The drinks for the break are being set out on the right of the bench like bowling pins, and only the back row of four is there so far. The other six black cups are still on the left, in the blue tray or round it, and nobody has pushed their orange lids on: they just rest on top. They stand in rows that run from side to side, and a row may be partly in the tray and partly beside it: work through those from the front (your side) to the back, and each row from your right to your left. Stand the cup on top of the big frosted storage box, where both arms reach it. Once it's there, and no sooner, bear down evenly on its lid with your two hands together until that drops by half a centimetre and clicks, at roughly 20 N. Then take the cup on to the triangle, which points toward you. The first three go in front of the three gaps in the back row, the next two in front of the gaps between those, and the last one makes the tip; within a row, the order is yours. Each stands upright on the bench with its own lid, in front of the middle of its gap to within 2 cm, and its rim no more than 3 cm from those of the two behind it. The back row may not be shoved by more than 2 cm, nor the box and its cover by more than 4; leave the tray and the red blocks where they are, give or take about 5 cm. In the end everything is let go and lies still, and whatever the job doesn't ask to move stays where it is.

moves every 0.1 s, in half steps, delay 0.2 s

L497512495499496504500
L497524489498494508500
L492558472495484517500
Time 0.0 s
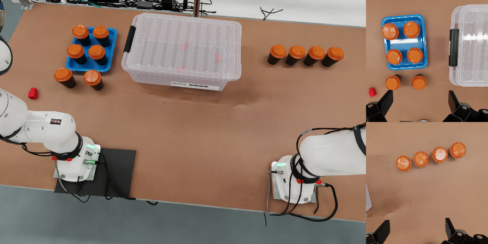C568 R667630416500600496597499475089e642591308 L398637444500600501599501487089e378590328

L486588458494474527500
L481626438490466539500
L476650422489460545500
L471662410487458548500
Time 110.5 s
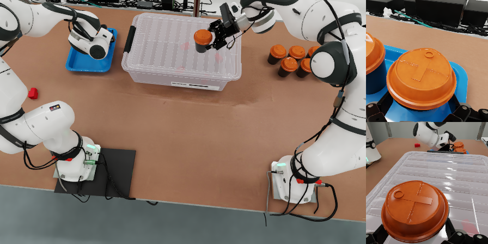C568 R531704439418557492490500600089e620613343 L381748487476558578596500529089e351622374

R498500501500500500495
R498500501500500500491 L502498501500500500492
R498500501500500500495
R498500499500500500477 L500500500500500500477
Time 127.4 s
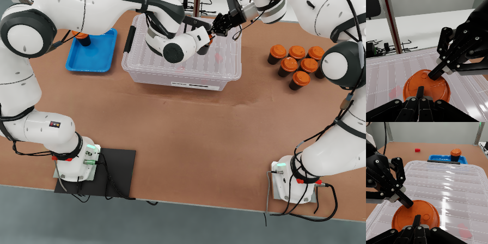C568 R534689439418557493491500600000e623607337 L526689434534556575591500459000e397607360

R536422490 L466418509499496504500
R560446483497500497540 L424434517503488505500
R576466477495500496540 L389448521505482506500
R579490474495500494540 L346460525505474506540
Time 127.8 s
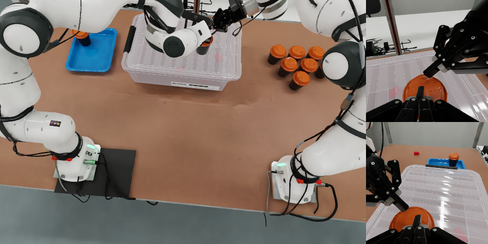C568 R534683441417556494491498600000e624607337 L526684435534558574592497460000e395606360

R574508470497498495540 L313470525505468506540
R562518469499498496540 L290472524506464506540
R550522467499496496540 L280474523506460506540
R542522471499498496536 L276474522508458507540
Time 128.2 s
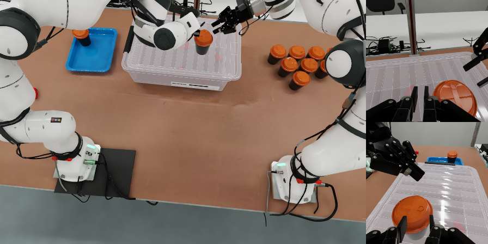C568 R542686441417556494492500600047e626607337 L510682441526560576595496470021e390601353

R538524478501498498523 L276474522510458507540
R538528484501500498510 L278474523511458505537
R536530490 L279472525511456505525
R533526495 L281470526511456505512
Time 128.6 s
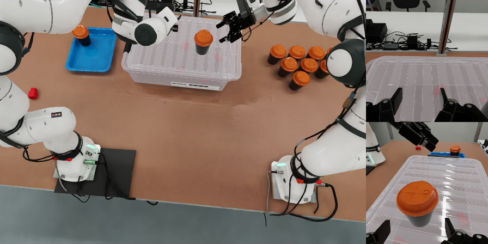C568 R546692439418557492491500600088e627607337 L485683446513561578599497485064e386594340

R526516495 L285468527510456503500
R520500498 L289468526510458503500
R516486496 L294468525508458500500
R514476496 L296470526508458500500e508496433
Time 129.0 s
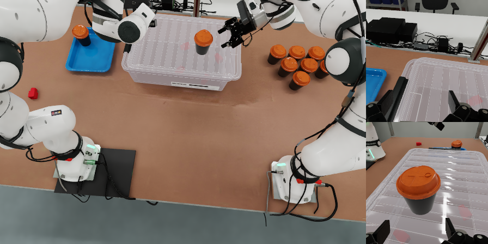C568 R549701438419558492490501600089e627608339 L451685453494560580600500507089e388590325

R512472495 L298468525508458500500e504496447
R512472495 L303468524506460500500
R512472495 L305468524508460500500
R512472495 L307472523508460502500
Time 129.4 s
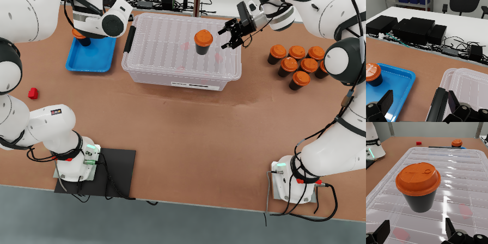C568 R550702438419558492490501600089e628609340 L422686460478560577596501527089e387589322

R509474492 L308480526510462503500
R506480487 L321502525510466503500
R502490486 L331526526508470502500
R500498487 L354560527506476502500
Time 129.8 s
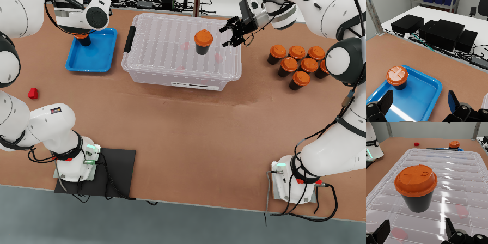C568 R551699440418557493492499600089e628608339 L394687465464560572589500545089e384589324

R498504493 L370584528504480501500
R497506497 L399602530504486499500
R498504501 L419610532502490499500
R499502504 L442616533502496499500
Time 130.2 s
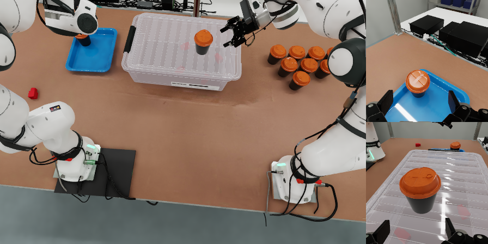C568 R551698438418557493491500600089e628606337 L372699467455558568584501555089e377591333

R499500504 L455616530
R499500504 L467616526504502499500
R499500504 L477614522506504500500
R499500504 L483598520506504500500
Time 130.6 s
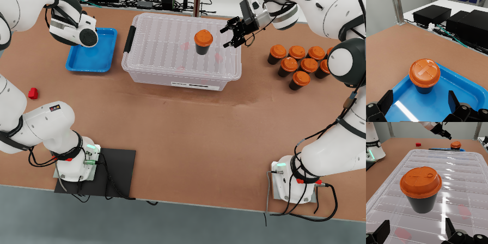C568 R551699437418557493491500600089e628606337 L365718468454559566583501556089e368596347

R499500504 L486584519506504502500
R499500504 L487552521506502502500
R499500504 L487524523506502502500
R499500504 L485494523507500504500
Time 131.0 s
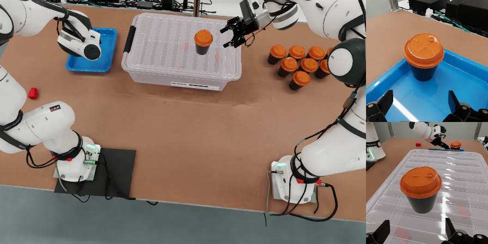C568 R551699437418557493491500600089e628606337 L364741468458560568585500553089e359607362

R499500504 L483474522507498504500
R499500504 L482462518507498504500
R499500504 L483460516507498504500
R499500504 L481462513507498504500
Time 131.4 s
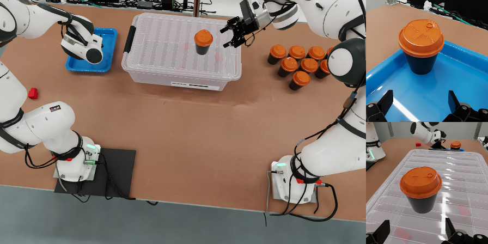C568 R551698437418557493491500600089e628606337 L364747469459561568585500552089e356611366

L482462511507498504500
L483464509506498506500
L486468504505500504500
L492474500
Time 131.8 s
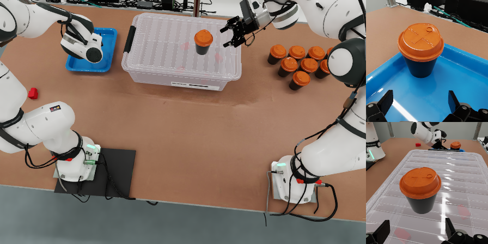C568 R551698438418557493491500600089e628606337 L364746470458560568585499552089e356611366

R499504502 L497484495
R499504502 L501494490
L502504488
L501506490
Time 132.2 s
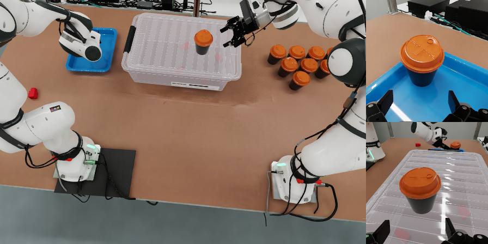C568 R551698438418557493491500600089e628606337 L362742472457557570585499553089e357610365

L500506494
L501504498
hold
hold
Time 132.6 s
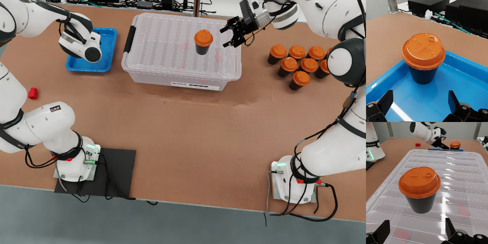C568 R551699438418557493491500600089e628607338 L362742471457557570585500553089e358609364

hold
R494500498 L496502507
R488502498 L492502512
R474506496 L484508524
R461510497 L478512537
R451514498 L475516549
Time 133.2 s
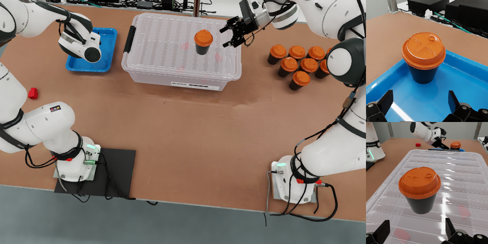C568 R551699438418557492491500600089e627607338 L362742471457557570585500552089e358609364

R448516501 L473524555
R449516503 L475534555
R451514504 L477542556
R462510507 L484544547
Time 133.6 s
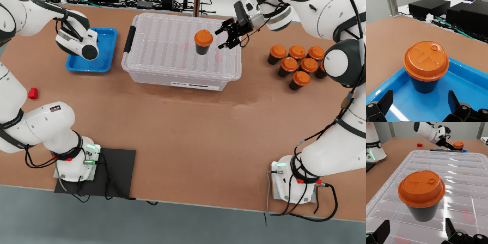C568 R544700436418557491490501599089e625608338 L358741475457556571585499553089e357610365

R472508508 L488542540494502500500
R483504509 L493536531494502500500
R489502509 L497532524494502500500
R493500508 L498528520
